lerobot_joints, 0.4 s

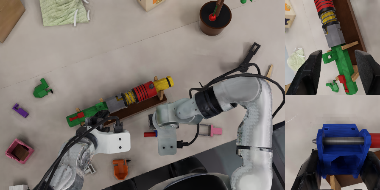R joints -95 -41 108 -24 -2 14 51, 231 -47 44, 10 5 -99, 25 96 7, 40. L joints -75 94 -71 -47 -26 27 -33, 257 92 161, 48 -44 -76, -74 26 -62, 42. Camera 66 65 940, 28 -10 -96, -33 -94 0
{"right_j1.pos": -95.1, "right_j2.pos": -41.2, "right_j3.pos": 108.5, "right_j4.pos": -23.6, "right_j5.pos": -1.6, "right_j6.pos": 14.3, "right_j7.pos": 51.3, "right_grip.pos": 51, "left_j1.pos": -75.3, "left_j2.pos": 94.1, "left_j3.pos": -71.1, "left_j4.pos": -46.9, "left_j5.pos": -25.9, "left_j6.pos": 26.8, "left_j7.pos": -33.4, "left_grip.pos": 53}

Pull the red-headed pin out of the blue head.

{"right_j1.pos": -94.4, "right_j2.pos": -42.9, "right_j3.pos": 106.3, "right_j4.pos": -22.0, "right_j5.pos": 1.6, "right_j6.pos": 12.2, "right_j7.pos": 50.6, "right_grip.pos": 0, "left_j1.pos": -58.9, "left_j2.pos": 100.2, "left_j3.pos": -80.5, "left_j4.pos": -49.2, "left_j5.pos": -2.2, "left_j6.pos": 5.9, "left_j7.pos": -7.1, "left_grip.pos": 53}
